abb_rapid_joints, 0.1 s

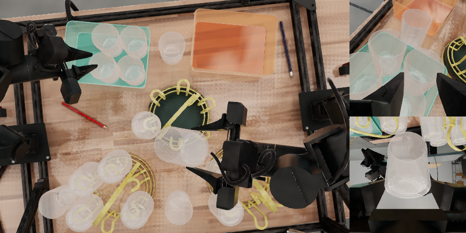R joints 17 81 72 -18 26 15, -47 -28 315, 20 89 -42, -97 24 3, 71. L joints 58 63 39 -18 31 13, 188 197 186, 19 -79 -58, -93 -33 15, 30. Camera 0 9 799, 4 -1 -100, -11 -99 1
T_ROB_R: MoveAbsJ [16.8,80.5,71.8,-18.4,26.4,15.2], vmax, fine, tool0;
T_ROB_R: g_MoveTo 71.2;
T_ROB_L: MoveAbsJ [58.0,63.5,39.4,-17.6,31.0,13.4], vmax, fine, tool0;
T_ROB_L: g_MoveTo 29.6;

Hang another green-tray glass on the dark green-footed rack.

T_ROB_R: MoveAbsJ [18.7,89.0,85.8,-34.8,27.0,21.1], vmax, fine, tool0;
T_ROB_R: g_MoveTo 57.0;
T_ROB_L: MoveAbsJ [57.8,69.9,45.2,-25.7,25.4,14.5], vmax, fine, tool0;
T_ROB_L: g_MoveTo 30.5;
